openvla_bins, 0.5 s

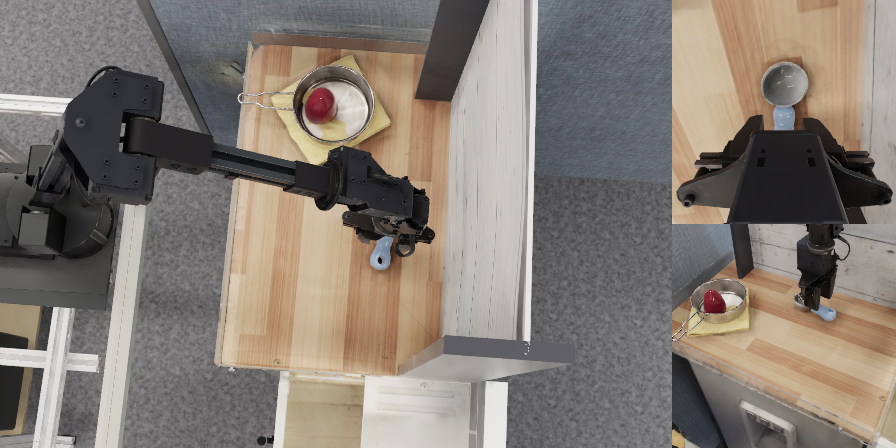R 57 15 938, 1 23 97, 97 22 -6, 34. Camera 959, 0 -22 -98

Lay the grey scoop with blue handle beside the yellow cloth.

128 129 135 128 128 128 155
